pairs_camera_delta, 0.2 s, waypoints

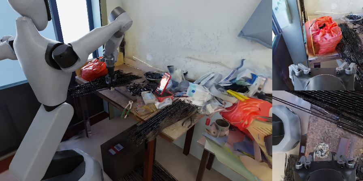R -194 -20 1392, -1 88 47, 59 -38 71, 42. L -723 -265 1470, 67 30 68, 56 38 -73, 90. Camera 681, 0 -88 -47

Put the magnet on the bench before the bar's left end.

R: position x=-24 y=+8 z=+33 rotation rx=-0.1 ry=+0.9 rz=+0.6 grip=-42
